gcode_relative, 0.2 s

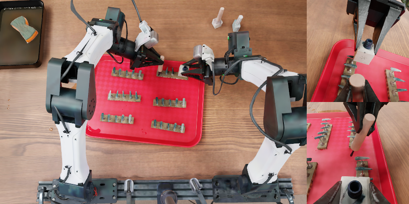R 373 -83 84, 14 91 -39, 98 -17 -5, 28. L 399 7 105, -18 -90 -41, -94 3 35, 13. Camera 20 34 891, 29 -1 -96, -3 -100 0

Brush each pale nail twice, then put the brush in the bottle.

T1 G91 G1 X0.0 Y0.0 Z0.0 A0.0 B0.0 C0.0 S0.0
T2 G91 G1 X3.7 Y-1.1 Z2.1 A-0.3 B-2.3 C-0.1 S0.0
